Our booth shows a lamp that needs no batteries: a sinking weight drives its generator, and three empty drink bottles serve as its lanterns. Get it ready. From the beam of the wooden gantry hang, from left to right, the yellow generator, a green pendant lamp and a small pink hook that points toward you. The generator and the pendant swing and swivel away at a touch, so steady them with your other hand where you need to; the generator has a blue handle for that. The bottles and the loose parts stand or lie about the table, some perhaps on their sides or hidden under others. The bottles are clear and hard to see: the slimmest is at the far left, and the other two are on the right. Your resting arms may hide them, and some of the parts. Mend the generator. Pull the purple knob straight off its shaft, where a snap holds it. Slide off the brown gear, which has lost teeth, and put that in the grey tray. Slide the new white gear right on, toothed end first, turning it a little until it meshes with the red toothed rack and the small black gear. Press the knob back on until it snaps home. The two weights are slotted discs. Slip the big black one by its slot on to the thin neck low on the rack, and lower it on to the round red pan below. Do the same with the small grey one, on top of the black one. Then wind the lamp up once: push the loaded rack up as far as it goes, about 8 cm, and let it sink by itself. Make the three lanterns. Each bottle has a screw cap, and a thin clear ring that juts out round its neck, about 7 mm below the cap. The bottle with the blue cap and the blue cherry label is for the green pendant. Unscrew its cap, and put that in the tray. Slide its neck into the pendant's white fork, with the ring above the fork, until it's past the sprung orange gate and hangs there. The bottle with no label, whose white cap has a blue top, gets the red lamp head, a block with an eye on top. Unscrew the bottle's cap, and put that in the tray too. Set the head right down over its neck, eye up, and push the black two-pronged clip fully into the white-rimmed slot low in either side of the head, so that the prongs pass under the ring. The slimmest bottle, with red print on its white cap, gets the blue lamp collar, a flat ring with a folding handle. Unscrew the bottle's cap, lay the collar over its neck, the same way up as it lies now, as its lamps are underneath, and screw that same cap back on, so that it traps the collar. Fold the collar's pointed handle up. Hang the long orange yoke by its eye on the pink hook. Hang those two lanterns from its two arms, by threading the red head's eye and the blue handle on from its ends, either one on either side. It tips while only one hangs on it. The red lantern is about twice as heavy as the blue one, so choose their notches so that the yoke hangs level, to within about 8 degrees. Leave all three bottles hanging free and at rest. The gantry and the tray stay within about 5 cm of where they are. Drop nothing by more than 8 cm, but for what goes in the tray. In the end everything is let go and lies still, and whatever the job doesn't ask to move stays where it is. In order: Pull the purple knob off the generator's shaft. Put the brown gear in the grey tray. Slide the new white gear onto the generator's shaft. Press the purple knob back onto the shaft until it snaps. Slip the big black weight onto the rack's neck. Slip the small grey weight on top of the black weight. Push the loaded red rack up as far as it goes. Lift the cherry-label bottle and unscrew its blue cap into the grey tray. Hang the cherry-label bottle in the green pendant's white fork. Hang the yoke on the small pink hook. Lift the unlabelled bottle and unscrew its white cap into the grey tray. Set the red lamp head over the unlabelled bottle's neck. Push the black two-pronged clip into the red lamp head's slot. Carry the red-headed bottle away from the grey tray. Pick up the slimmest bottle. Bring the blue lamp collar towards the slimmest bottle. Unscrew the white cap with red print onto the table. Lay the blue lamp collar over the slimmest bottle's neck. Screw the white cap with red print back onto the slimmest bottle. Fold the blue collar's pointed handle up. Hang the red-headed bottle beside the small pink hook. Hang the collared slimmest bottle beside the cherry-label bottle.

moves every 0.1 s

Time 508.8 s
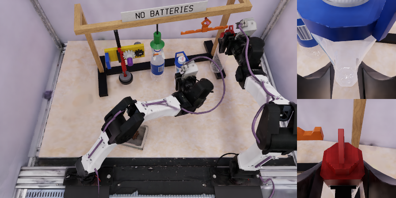C561 R573671419486507599599500514056 L523699392476513596597494525034

R500484503505501500490
R501483503505501500490
R500482503505500500490
R500483503505500500490
R500484502505500500490
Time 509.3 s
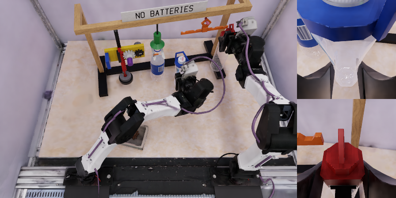C561 R573669420487506599599500513056 L523699392476513596597494525034

R500490501504500500490
R500493500
R500494500
R500495500
R500497500
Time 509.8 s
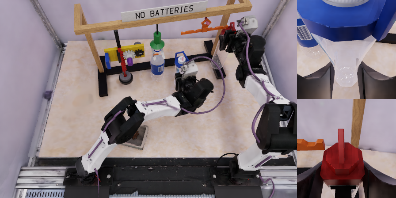C561 R573668420487503599599500513056 L523699392476513596597494525034

hold
hold
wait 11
R497502499
R495502499
R493502498
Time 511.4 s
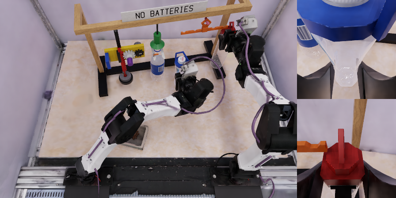C561 R572667420487502599599499514056 L523699392476513596597494525034

R493503498
R496503498
R499503498
R501503498
R502503498
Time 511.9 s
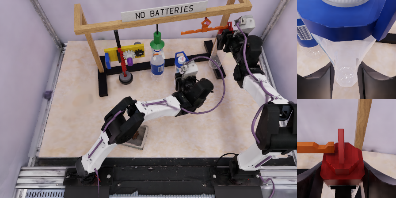C561 R570667420486502599599499514056 L523699392476513596597494525034

R501503498
R501503498
R501502498
hold
R501497499
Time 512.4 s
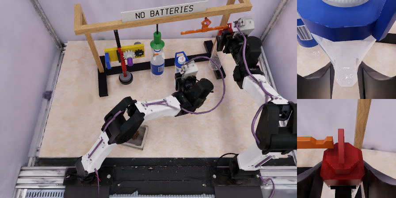C561 R571669420487504599599500513056 L523699392476513596597494525034

R500496499
R500496499
R500496499
R500496499
R500496499
R500497500
hold
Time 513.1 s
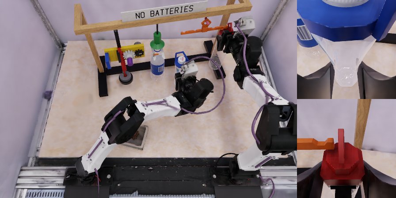C561 R571668419487503599599499513056 L523699392476513596597494525034

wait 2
R499499500
R497499500
R496499500
R494499500
R494499500
R494499499
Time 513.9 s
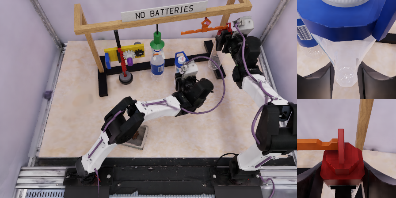C561 R569668419487503599599499513056 L523699392476513596597494525034

R495499499
R495499499
R495499499
R495499499
R494499499
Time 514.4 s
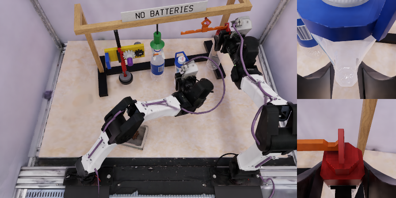C561 R568668419487503599599499513056 L523699392476513596597494525034

R494499498
R496499498
R498499499
hold
hold
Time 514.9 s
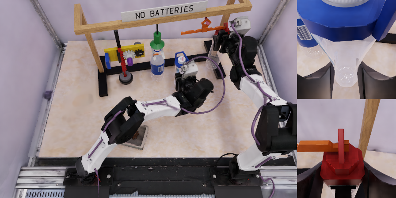C561 R567667419487503599599499513056 L523699392476513596597494525034

hold
R494500498 L496500512
R489501497 L491499523
R485501497 L489498532499500500490
R484502497 L485499539
R486503497 L488497536
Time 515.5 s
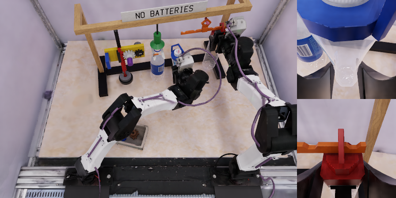C561 R562667419486502599599499514056 L520696399476513596596491525034

R488503497 L493500528497501503490
R492504498 L499508516496502505490
R493503498 L501509510496502506490
R494503498 L501512506495502507490
R493503498499501501490 L501511505495502508490
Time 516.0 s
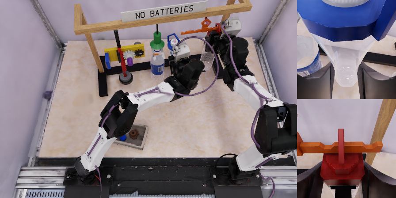C561 R558667418486502599599499514056 L517689407476512596596487526034

R494503498 L501513504495501507490
R495503498 L500514504495501507490
R496504498 L499515504495501507490
R495503498 L498515505495501507490
R494503498 L498514505495500507490
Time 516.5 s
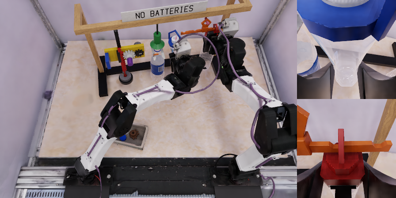C561 R556667418487502599599499513056 L518686408477512596596487525034

R494503498 L498512505495500507490
R496503499 L499513504496500507490
R498503499 L499518503496500507490
R499503499 L498522503495500507490
R500503500 L498522503495500507490
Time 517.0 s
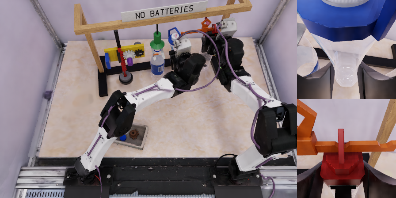C561 R554667417487502599599499513056 L518683409477512596596487525034

R499503499 L499522503495500507490
R499503499 L499522503496500506490
R499502499 L499520502496501506490
R499501500 L499514501497501505490
L499507500498500503490
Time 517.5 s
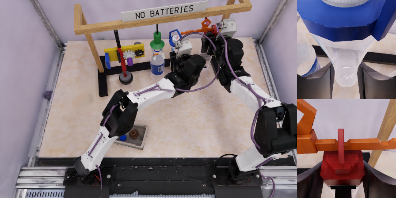C561 R554667417487503599599500513056 L518688410476514596597493525034

L499503499
L499502499
hold
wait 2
L505499500501502499490
L509498501501505499490
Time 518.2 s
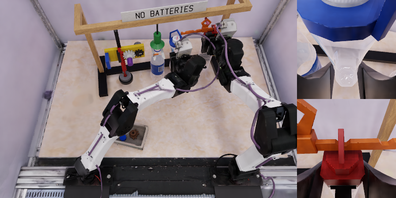C561 R554667417487503599599500513056 L517689409476515596597495525034

L514498502501508499490
L516498502501510499490
L514499502501509499490
L514499502501511499490
L514497502502514499490
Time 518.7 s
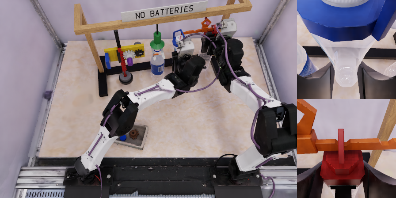C561 R554667417487503599599500513056 L521690410485516598599497516034

L512495501502512498490
L511489502503513497490
L512477503504514495490
L509475502505511494490
L506472500504508494490
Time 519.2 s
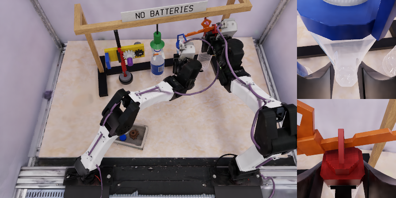C561 R554667417487502599599500513056 L524696411497519598600500504034

R500503500 L503469499505505494490
R499503500 L502468498505504494490
R499503500 L501469498505503494490
R499503500 L500469498505502494490
R500503500 L500470499505501494490
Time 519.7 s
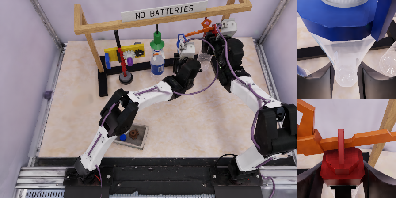C561 R554667417487503599599500513056 L525693410501518598600498499034

L500475500504500495490
L500485501502500497490
L500497501
L501504501
L500505501
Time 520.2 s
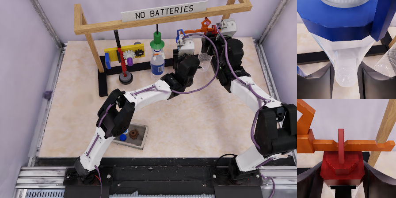C561 R554668417487503599599500513056 L525687410502514599600494499034

L500505501
L500505501
L500505501
L501505500
L501504500
L501504500
L501504500
L501504500
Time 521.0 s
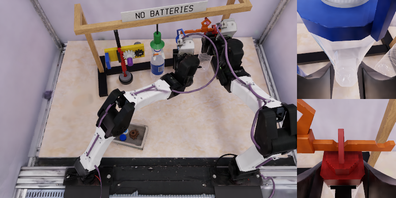C561 R554668417487503599599500513056 L525687410502515599600494499034

L501504500
L501504500
L501504500
L501504501
L501504500
L501504500
L501504500
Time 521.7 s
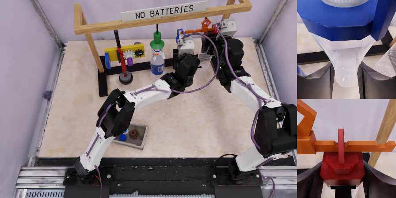C561 R554667417487502599599500513056 L525687410502515599600494499034

L501504500
L501502500
hold
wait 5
L501499502
L504499504
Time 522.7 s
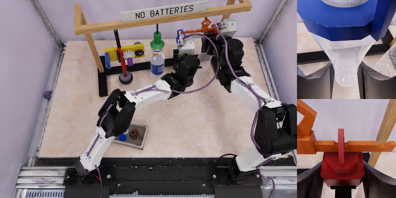C561 R554667417487502599599500513056 L525688411502515599600494499034

L505500505
L506503506
L504506503
L502506502
L500505500
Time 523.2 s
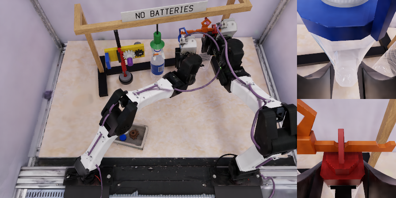C561 R554667417487502599599500513056 L527687412502514599600494499034

L499503500
L500502500
hold
hold
hold
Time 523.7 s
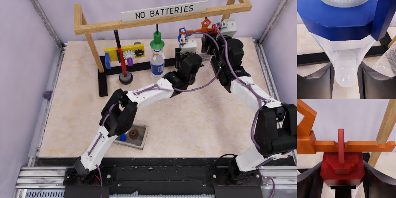C561 R554667417487502599599500513056 L527688412502515599600494499034

hold
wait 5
R500503501 L500502501
R499505501 L500504501
R499506501 L501506501
R499508501 L501507502
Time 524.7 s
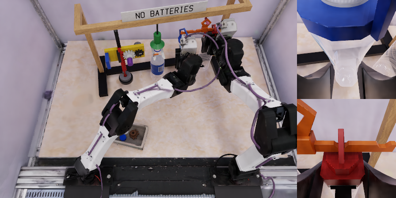C561 R554667417487502599599500513056 L527689412502515599600495499034

R500509501 L501507502
R500510501 L501507502
R500508501 L501504502
R500506500 L500501502
R500504500
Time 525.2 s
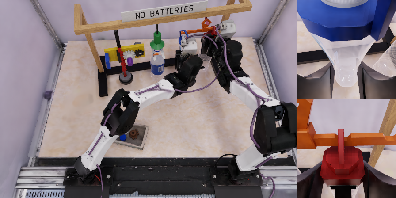C561 R554669417487503599599500513056 L528691413501516599600496499034

R500503500 L500499502
R500503500
R500503500
R500503500
R500502500
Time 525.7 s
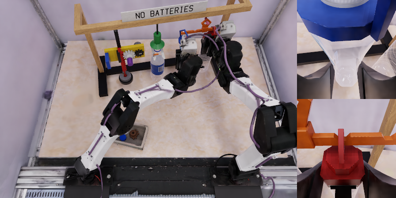C561 R554670417487502599599500513056 L528690413502515599600495499034

L499503501
L499504500
L499505499
L499505499
L500504499
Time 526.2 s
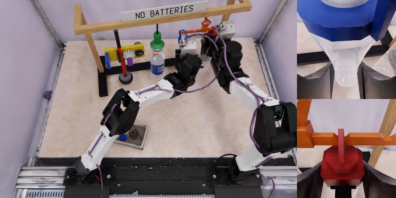C561 R554670417487502599599500513056 L528691413502515599600494499034

hold
hold
hold
R500501500500500500515 L500501499500500500532
R500501500500500500515 L500500499500500500532
R500501500500500500515 L500501499500500500530
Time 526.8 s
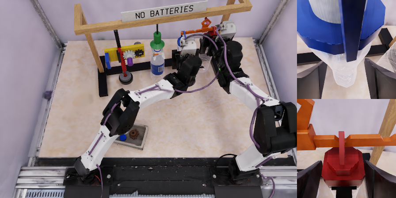C561 R554668418487500599599500513069 L528691413502515599600494499063

R500504500
R500508499497500499500
R500508499496500499500
R500508499496500499500
R499508499496500499500
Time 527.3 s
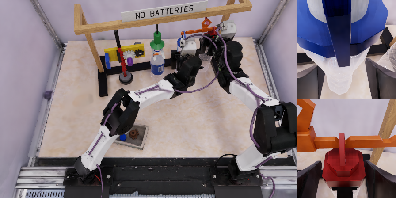C561 R554669417487501599599500513070 L528691413502515599600494499064

R500506500
R499503500
hold
hold
R499497501
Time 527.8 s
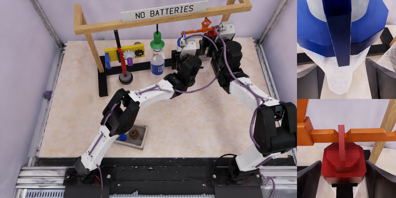C561 R554671417487504599599500513070 L528691413502515599600494499064

R499496501
R499496501
R499496501
R499496501
R500496501
R499496501
R499496501
R500496501
R500496501
R500498500
hold
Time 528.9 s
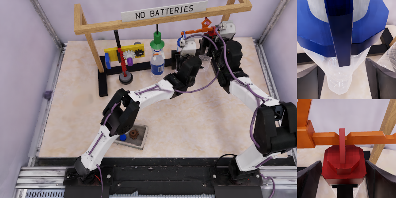C561 R554670417487504599599500513070 L528691413501515599600494499064

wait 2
R502500485 L500500487
R504501470 L500500473
R505501468 L499498472
R507498460 L501484466502500498500
R508496463 L503469468505499494500
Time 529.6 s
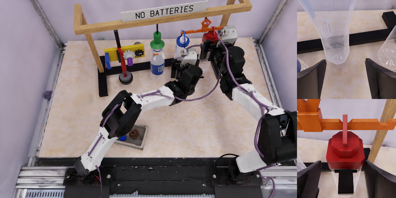C561 R554669409486502599599500514070 L527700405502519598600500498064

R508504462 L499467469505498493500
R507507473 L498469479505498493500
R507508477 L498475483504498494500
R506512480497501499500 L498479485503498495500
R506515478496501499500 L497482484502498496500
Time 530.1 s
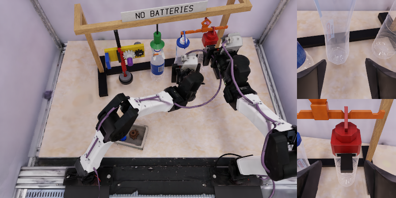C561 R555667401486500599599500514070 L527697398502517599600498498064

R506512479496501499500 L499481484502498496500
R506512481496501499500 L499479485503498496500
R506514483496502499500 L498479487503498496500
R506517484495502499500 L497481487502498497500
R506518484495502499500 L498482488502498497500
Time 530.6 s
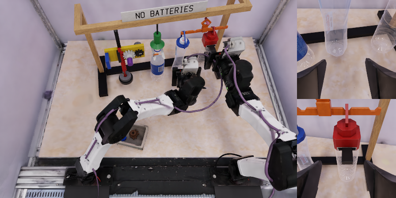C561 R556666396485499599599500515070 L527697394502517599600497499064

R506516486495502499500 L498481489502499496500
R506516488495502499500 L498482491502499497500
R505516491495501499500 L498482493502499497500
R505517493495501499500 L498481496502499497500
R504518493495501499500 L499481496502499497500
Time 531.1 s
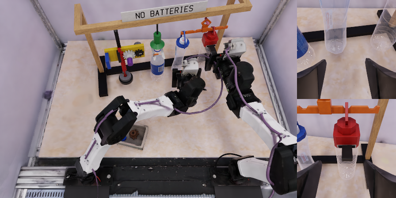C561 R556666394486499599599500514070 L527696392502517599600497499064

R505517494495501499500 L499482496502499497500
R504515495496501499500 L499483496502499497500
R504508497 L499488497
R503503498 L499496499
R502500500 L500502500
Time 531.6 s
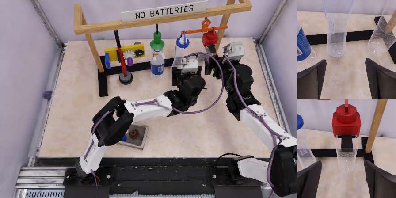C561 R556671392486503599599500514070 L527691391501514599600493499064

L500505501
L500505501
L500505501
L500505501
L500505501
L501505500
L500505501
L500504500
L500504500
L500504500
L500504500
L500504500
L500504500
L500504500
L500504500
L500504500
L500503500
L501503501
L501502501
L501502501
L501502500
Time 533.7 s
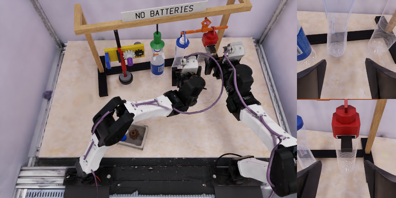C561 R557671393486503599599500514070 L527691391501515599600494500064

hold
hold
hold
hold
hold
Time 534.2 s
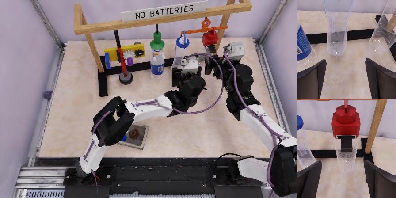C561 R557671393486503599599500514070 L527692391501515599600495500064

hold
hold
hold
hold
hold
